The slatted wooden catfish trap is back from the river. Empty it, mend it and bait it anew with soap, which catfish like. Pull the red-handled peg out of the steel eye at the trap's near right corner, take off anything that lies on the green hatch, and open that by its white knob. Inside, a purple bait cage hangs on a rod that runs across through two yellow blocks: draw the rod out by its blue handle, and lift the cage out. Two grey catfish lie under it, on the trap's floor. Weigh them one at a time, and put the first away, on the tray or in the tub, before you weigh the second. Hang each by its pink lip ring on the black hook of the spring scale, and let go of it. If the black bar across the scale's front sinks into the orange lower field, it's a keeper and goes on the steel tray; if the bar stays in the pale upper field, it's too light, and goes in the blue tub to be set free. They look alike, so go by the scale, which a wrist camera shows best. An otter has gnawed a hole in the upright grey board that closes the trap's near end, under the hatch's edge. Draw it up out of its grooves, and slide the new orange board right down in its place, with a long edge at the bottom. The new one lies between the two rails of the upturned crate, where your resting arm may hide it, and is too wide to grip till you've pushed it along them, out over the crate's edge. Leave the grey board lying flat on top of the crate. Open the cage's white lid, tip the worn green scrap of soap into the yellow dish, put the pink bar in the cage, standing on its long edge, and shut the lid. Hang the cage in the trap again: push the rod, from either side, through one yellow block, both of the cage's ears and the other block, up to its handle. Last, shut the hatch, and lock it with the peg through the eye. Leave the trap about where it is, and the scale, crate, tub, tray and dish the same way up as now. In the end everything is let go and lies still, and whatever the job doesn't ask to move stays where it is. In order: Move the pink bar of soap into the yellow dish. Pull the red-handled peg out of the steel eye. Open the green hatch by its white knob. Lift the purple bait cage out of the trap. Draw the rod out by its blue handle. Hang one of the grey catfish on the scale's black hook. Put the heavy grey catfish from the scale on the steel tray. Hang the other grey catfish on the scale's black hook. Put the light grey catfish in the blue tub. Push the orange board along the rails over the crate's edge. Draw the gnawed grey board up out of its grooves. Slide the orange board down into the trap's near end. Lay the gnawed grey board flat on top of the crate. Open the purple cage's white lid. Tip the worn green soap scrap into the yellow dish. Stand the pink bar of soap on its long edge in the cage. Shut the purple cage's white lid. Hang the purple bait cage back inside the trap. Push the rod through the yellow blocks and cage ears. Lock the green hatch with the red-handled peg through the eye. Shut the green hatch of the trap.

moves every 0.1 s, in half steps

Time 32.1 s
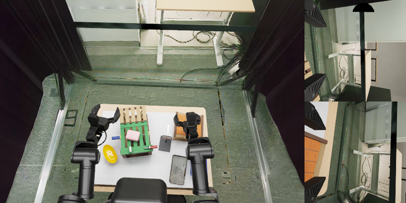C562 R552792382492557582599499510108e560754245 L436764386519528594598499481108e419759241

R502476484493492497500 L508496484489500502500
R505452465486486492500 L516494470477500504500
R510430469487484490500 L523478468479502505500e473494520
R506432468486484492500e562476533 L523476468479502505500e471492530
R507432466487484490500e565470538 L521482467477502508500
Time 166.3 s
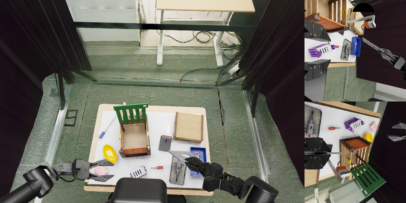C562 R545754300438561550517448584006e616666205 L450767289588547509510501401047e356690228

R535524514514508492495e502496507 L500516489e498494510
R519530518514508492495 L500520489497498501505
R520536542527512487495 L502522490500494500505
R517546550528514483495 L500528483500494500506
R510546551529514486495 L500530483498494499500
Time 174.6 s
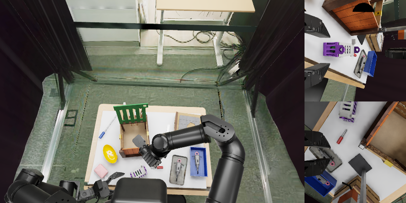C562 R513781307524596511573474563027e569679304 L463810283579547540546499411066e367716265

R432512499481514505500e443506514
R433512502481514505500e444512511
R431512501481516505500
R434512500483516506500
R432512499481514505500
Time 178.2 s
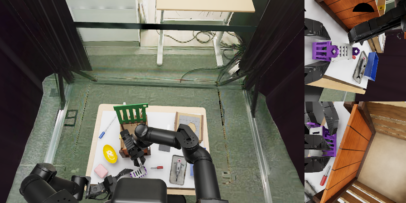C562 R482806303513596474588500547016e542711301 L474817290578547541546500411055e375723271

R500500500500500500494 L501500498498502499494
R500500500500500500495 L499500502500500500494
R500500500500500500495 L500500500500500500494
R500500500500500500495 L500500500500500500494
R500500500500500500495 L500500500500500500494
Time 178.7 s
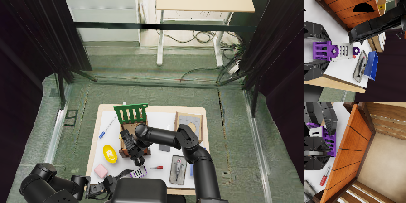C562 R482806303513596474588500547009e542711301 L474817289579547540546500411046e375723271

R500500500500500500495 L500500500500500500494
R500500500500500500495 L500500500500500500494
R500500500500500500507 L500500500500500500495
L500500500500500500495
R503482493504500501500 L500500500500500500507
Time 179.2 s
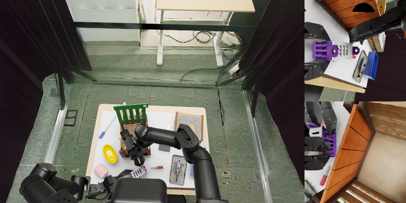C562 R482806303513596475589500546009e543711301 L474817289579547540546500411045e375723271

R507464488
R511452478505498504500
R513450473509500505500
R519454462509498505500
R521460457507498505500
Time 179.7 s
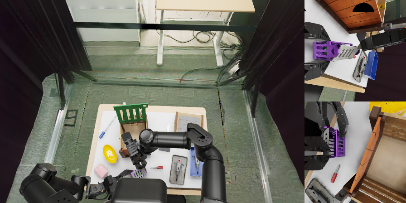C562 R485795297510598481589500546009e556707302 L474817289579547540545500411045e375723271

R526476450505498504500
R527488446507498505500e543480500
R529504442506498502500e537480499
R532514444506498502500
R530530445506498502500
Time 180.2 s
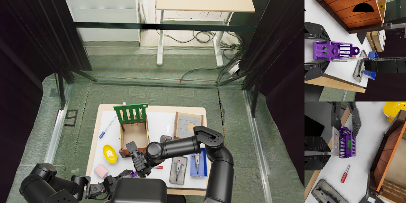C562 R491794286506599488589500546009e566705301 L474817289579547540545500411045e375723271

R529540447504498501500
R519528462e507496498
R509512482498500499520e498486506
R503500499500500500520
R503502499500500500515
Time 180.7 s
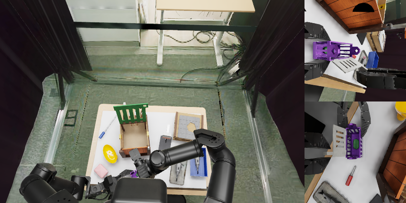C562 R494799280505599489589500547024e568706300 L474817289579547540546500411045e375723271

R503502499500500500506
hold
hold
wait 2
R499482502
R499470504
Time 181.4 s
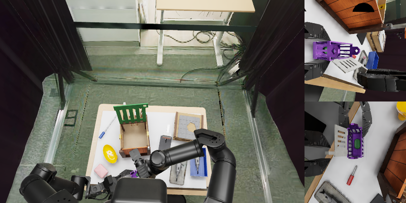C562 R494797280505599489588500547028e569705300 L474817289579547540546500411045e375723271

R495466507
R497472507e492464514
R498478506e490460515
R501482509
R499484502
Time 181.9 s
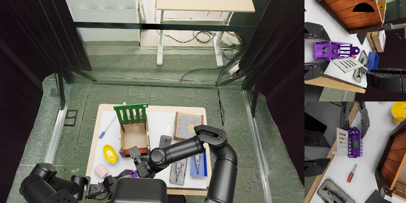C562 R494791281505599489589501546028e568699302 L474817289579547540546500411045e375723271

R497484501
R497482503
R499486504e493474508
R499492504e491478507
R500496504
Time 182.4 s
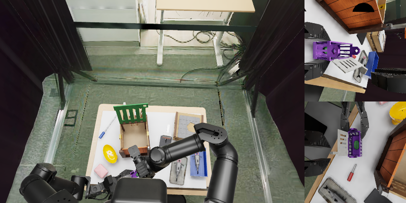C562 R494789281505599489589501546028e568695303 L474817289579547540546500411045e375723271

hold
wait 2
R487476516507492503506 L496460500498498499490
R474454535514486508506 L490422503499498497490
R467444541517484511511 L470428506494496487490
R472448539515484510508 L449456510488492480490
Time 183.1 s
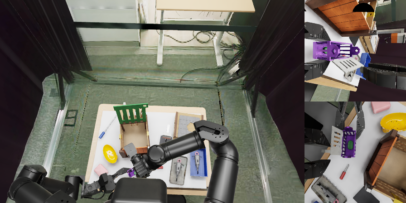C562 R489781287501600498584501554036e566689305 L470804291581543541548494412045e369715268

R478462528512488509505 L446484507490490487490
R478462530512490509508 L443490504490490487490e483494468
R479460533512488507507e497462503 L433490502485492483490
R480460535512488507500e497462503 L431496506488490487490
R477460532513488510508 L440488507489490485490
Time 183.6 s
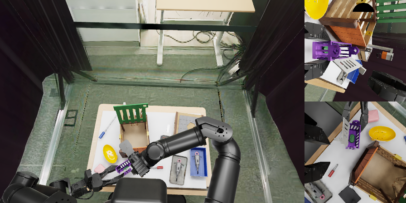C562 R484772293494600506578501562045e566682305 L456800294582536544553480418045e365714261

R476458534513488510506 L436486505486490482490
R478460528512488509505 L438490504489492485490
R486476518507494505500 L442490501489492485490
R497492507 L436486505486490482490
L441488503489492485490
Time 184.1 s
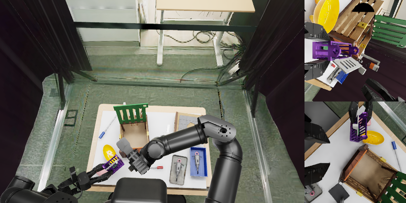C562 R481766298488599513574500568052e566678305 L439795297584526548554460426045e363713257

L449486515488492482490e490490477
L448480529485490479490e489488479
L464482527491490486490
L480482535491492486490
L486480546488492482490
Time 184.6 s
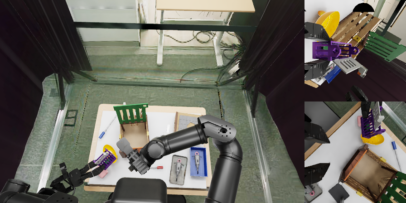C562 R481765298488599513574500568052e566678305 L428791305583519552553443437045e362710254

L487478551493492484490
L495486530495496490490
L507494520495496492490
L516496519494496489490
L521496517495496490490
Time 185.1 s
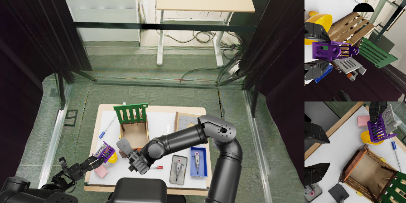C562 R481765298488598513574500568052e566678305 L428789313582514556550435442045e362710256

L518498514497498492490
L516500508496498494490
L514500508496498494490
L512500509496498494490
L512498507496498494490
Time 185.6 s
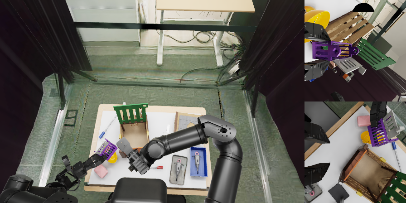C562 R481765298488598513574500568052e566678305 L431789316581511557548431446045e363712257

L511498504496498494490
L507500503
L504500500
hold
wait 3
L501500498468496477490
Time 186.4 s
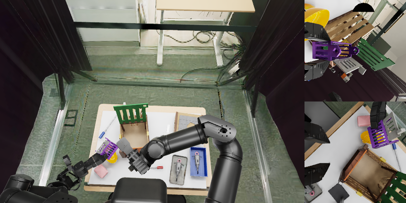C562 R481765298488598513574500568052e566678305 L432789316581511558545425451045e363711257

L501500498436492454490
L503492503428490447490
L504488506428490447490
L502490505428492447490
L500490504428492447490
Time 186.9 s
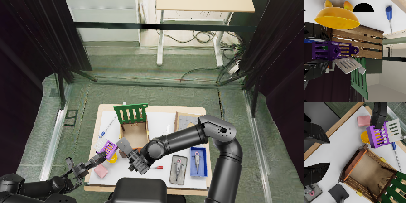C562 R481765298488598513574500568052e566678305 L433789315581511557501401517045e360705255

L498494506440492455490
L496498505453494467490
L499500504457494468490
L499500504455494467490
L498502499454496469490e504514501
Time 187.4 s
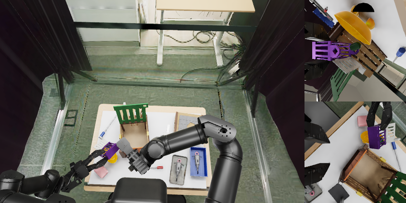C562 R481765298488598513574500568052e566678305 L433788316581510558468425558045e361705257

L496502499454496469490e504516500
L496502500475496482490
L499504497495500496490
hold
hold
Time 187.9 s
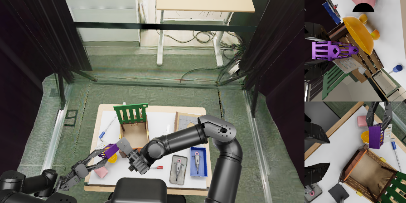C562 R481765298488598513574500568052e566678305 L433789316581510557460439568045e361707258

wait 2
L498500499539504528490
L498500499577510556490
L500492504588510560490
L505492504588510560490
L504494500586510559490
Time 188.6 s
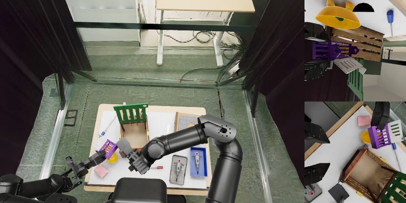C562 R481765298488598513574500568052e566678305 L432789317581511557508401508045e360705254

L503496497586510559490
L502502494586510561490
L500504494586510561490
L474508473555510545490e504518484
L452510453524512531490e489490468
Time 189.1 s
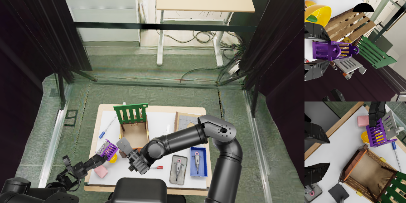C562 R481765298488598513574500568052e566678305 L433788314583510555545429446045e362711254

L454508469510506519490
L490512466511504517490
L517518446514510518490
L515522446509508516490
L526522456512508520490
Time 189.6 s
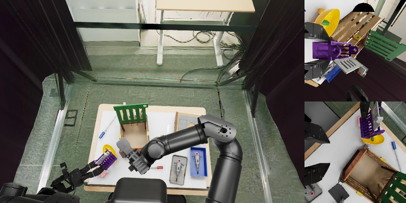C562 R481765298488598513574500568052e566678305 L431792302584521550553447434045e361711251

L542522458515510523490
L531516469509508514490
L537514482509506514490
L554520487514508518490
L556512489512510513490
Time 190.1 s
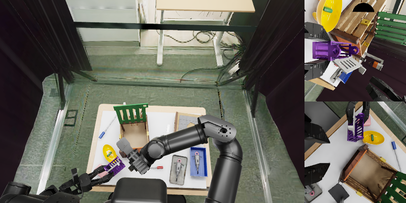C562 R481765298488598513574500568052e566678305 L443798294584530546554464424045e362713252

L553512495513508516490
L560514495514508518490
L558508495511508515490
L557508496513508516490
L564512495515510517490
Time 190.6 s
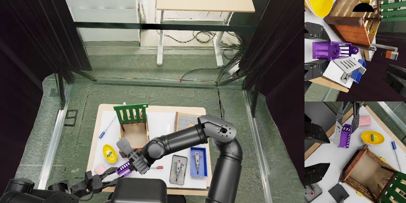C562 R481765298488598513574500568052e566678305 L455803292582539543553480417045e363714255

L560508495512508513490e506508502
L558510495511508515490e506510502
L557514492513508516490
L557508492512508513490
L535516499506504507490
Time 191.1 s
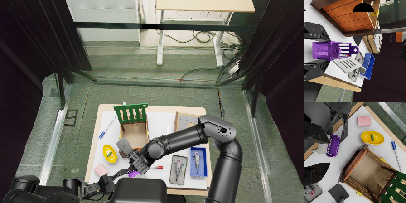C562 R481765298488598513574500568052e566678305 L470808289578547541547498412045e365717257

L516520502
L503526503
L502522501
L502516501
L502514501502500501490
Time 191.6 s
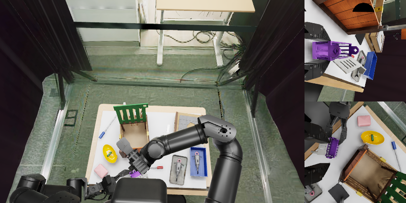C562 R481765298488598513574500568052e566678305 L472814289578547540546499411045e369722259

L501512503
L504512501
L502512501
L500510500
L496508499499500502523
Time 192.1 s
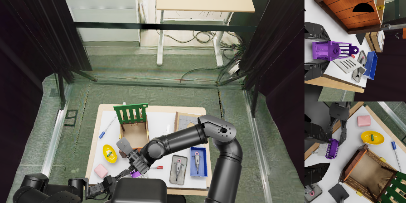C562 R481765298488598513574500568052e566678305 L473816289579547540546500411047e370724260

L496506499499500502522
L498502499500498500518
L498500499500498500507
hold
hold
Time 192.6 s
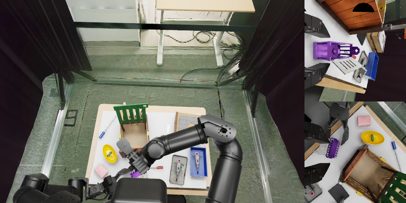C562 R481765298488598513574500568052e566678305 L473817289578547541546500411066e370723259

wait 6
L476486491499500502500
L452472481499500504500
L446472479497498503500
L453472493489496513510
L453474505482492523510
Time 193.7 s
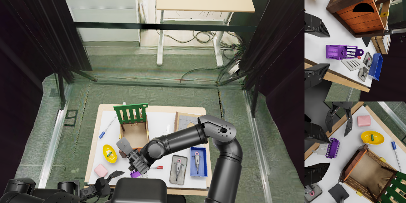C562 R481765298488598513574500568052e566678305 L460812285573557539549498413071e362712254

L456466519482490525516
L459466516480490524512
L460466521482490525516
L460468521481492527512
L459472523481492527516
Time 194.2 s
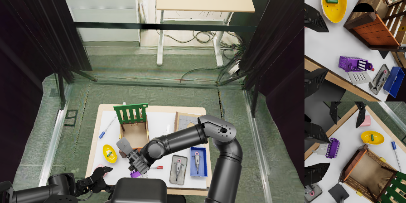C562 R481765298488598513574500568052e566678305 L447807288551580531558494418092e356695246

L458476525484490526512
L455484523484490526508
L452490524483492528500
L451496526483492528500
L455500528483492528500
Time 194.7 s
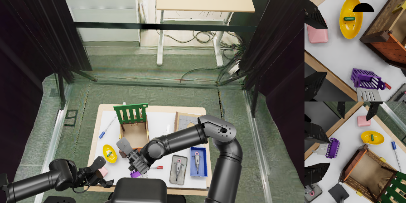C562 R481765298488598513574500568052e566678305 L434806290526595517566495425102e356693248

L453504527484492526500
L459504527488494521500
L466506521489494517500
L482504514494496510500
L484502513497498507500
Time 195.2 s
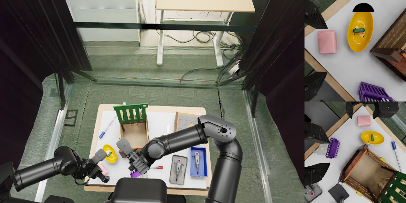C562 R481765298488598513574500568052e566678305 L426807294510599507570498429102e359697258

L482504508495496509500
L483504511495496509500
L485502511495498509500
L486502509495498509500
L487502510495496507500
